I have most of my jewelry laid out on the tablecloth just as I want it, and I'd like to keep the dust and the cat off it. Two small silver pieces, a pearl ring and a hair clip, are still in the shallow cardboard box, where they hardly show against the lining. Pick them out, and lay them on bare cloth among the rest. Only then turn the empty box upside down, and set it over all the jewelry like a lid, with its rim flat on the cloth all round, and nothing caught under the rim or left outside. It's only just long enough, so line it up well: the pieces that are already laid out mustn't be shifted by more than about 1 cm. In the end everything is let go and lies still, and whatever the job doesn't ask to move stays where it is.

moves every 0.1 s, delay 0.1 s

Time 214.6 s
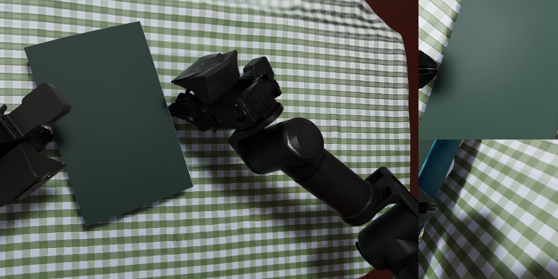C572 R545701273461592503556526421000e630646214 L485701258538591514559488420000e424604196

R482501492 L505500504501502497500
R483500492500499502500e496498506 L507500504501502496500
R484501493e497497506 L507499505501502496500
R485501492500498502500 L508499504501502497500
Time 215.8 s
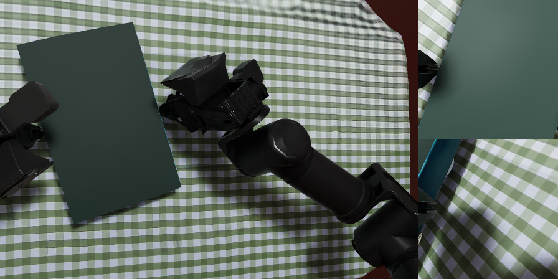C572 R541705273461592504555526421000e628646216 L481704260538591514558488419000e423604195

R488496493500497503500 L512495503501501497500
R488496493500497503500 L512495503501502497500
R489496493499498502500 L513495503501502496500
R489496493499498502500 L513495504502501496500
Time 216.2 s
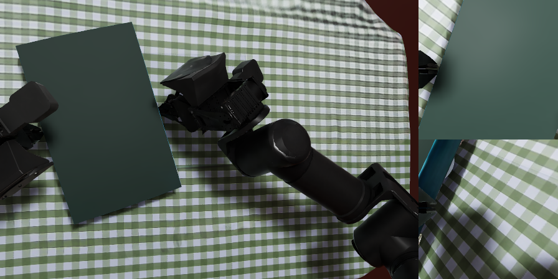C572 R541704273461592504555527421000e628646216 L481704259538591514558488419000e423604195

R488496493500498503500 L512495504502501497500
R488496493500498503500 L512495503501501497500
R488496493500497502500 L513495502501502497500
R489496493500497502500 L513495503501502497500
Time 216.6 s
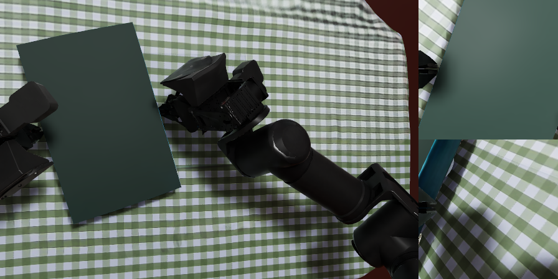C572 R541705273461592504555526421000e628646216 L481704259538591514558488419000e424604195

R489496493500497502500 L513495503501502497500
R488501494500499502500 L514499502501503497500
R488505496500500502500 L514504501501504497500
R488508495499498503500 L514507500501502496500
R489507494499497502500 L513505500501500496500
R489504493499497502500 L513502502501500497500
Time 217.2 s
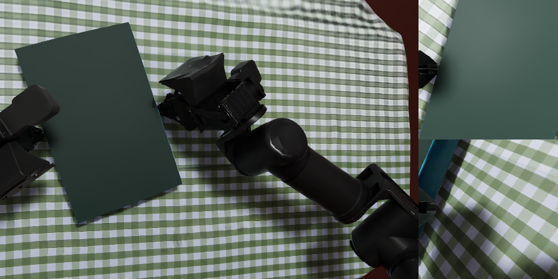C572 R541707274461592505554527420000e627646216 L482707259539591513556488418000e424605195

R488502493500497502500 L512501503501500497500
R489502494500497502500 L512502503501501497500
R488502493499497502500 L512501502501501497500
R489502493499498502500 L513501503501501497500
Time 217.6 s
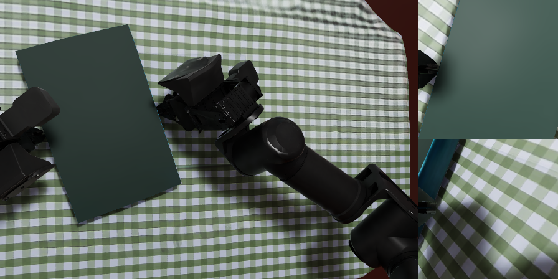C572 R541710274461592504555526421000e627646216 L482709258539591514557488419000e424606196

R488502493500498503500 L512502504501501497500
R488500493500498503500 L512500504501501497500
R489499492499497502500e498499503 L512497504502501497500
R489498492499497502500e498498503 L512495504502501497500
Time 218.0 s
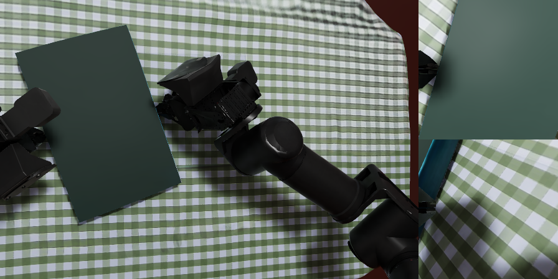C572 R541711274461592504554527420000e626646216 L482711258538591514557488419000e425607196

R489497493500498502500 L512495504501502497500
R490497493 L513494504501502496500
R489497493499498502500 L512495505502501497500
R489497493499498502500 L512495505502501497500
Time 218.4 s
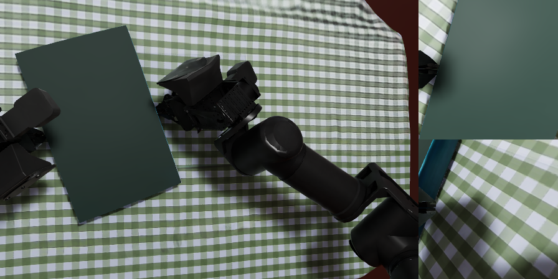C572 R541711274461592504554527420000e627646216 L482711258539591513557488419000e425607196

R489497493500498502500 L512495504501501497500
R489497493500498502500 L513495503501501497500
R489496493500497502500 L513495503501501497500
R489496493499497502500 L513495504501501497500
R489497493499498502500 L513495504501501497500
R489497494500498503500 L513495504502501496500
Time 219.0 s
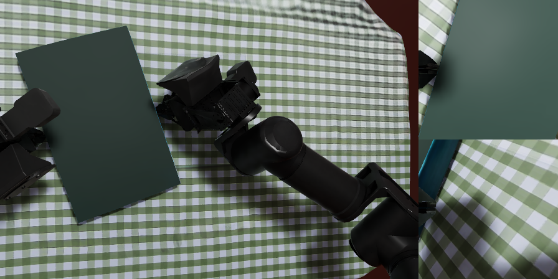C572 R541712274461592504555526420000e626646216 L482711258538591513557488419000e425607196

R489497494500498503500 L512494504502501496500
R489497493499498502500 L512494504502502497500
R489497493499498502500 L512495504501502497500
R489497493500498502500 L512495504501501497500
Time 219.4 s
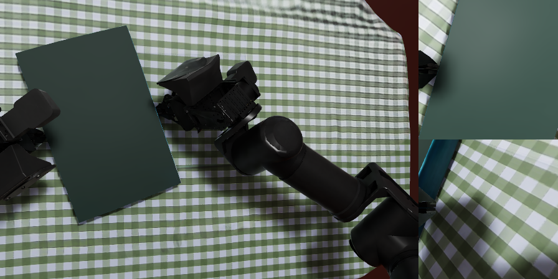C572 R541712274461592504555526420000e627646216 L482711258539591514557488419000e425607196

R489496493500498502500 L512495505501501497500
R489496493500498502500 L512495504501501497500
R489497493499497503500 L512495504501501497500
R489497493499497503500 L512495504502501497500
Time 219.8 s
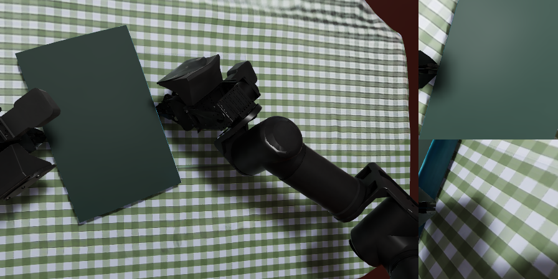C572 R541712274461592504554527420000e626646216 L482711258539591513557488419000e425607196

R490497493500498502500 L512495505502501497500
R489496494 L513495504501501497500
R489496494500498502500 L513495504501501497500
R490497493499498502500 L513495504501501497500
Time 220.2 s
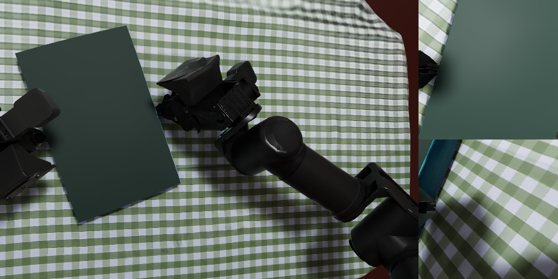C572 R541712274461592504555527421000e627646216 L482711258538591514557488419000e425607196

R489497493499498502500 L512494504502501497500
R489497494500498502500 L512494505502501497500
R489496494500498502500 L513494504501502496500
R489496494500498502500 L512495504501502496500
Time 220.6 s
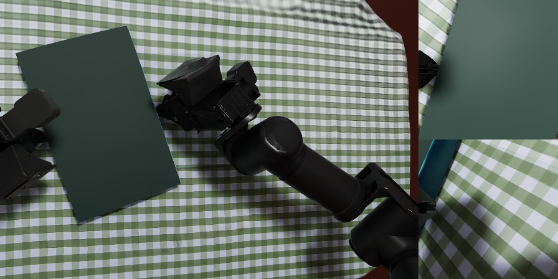C572 R541712274461592504555526420000e627646216 L482711258538591513557488419000e425607196

R489496493500498503500 L511495506502501497500
R489496493500498503500 L511495505502501497500
R489497493499497502500 L512495504501501497500
R489496493499497502500 L512495504501501497500
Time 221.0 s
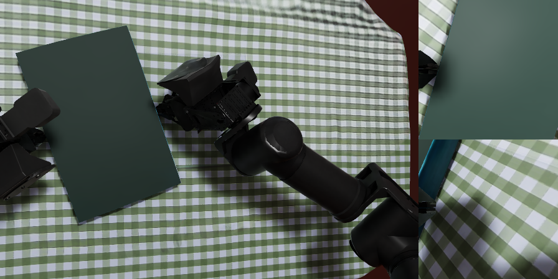C572 R541712274461592504554527420000e627646216 L482711258539591513557488419000e425607196

R489496494500498502500 L512495504501501497500
R489496494500498502500 L512495504501501497500
R489496493500498502500 L512495504501501497500
R488499493500498503500 L512497504501501497500
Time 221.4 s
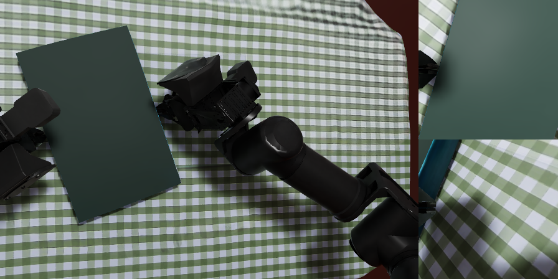C572 R541712274461592504555526420000e627646216 L482711258539591513557488419000e425607196

R489501493500498503500 L512499504502501497500
R489502492499498502500 L512500504502501497500
R489502492499497502500 L512501504501501497500
R500500500500500500500 L500500500500500500500
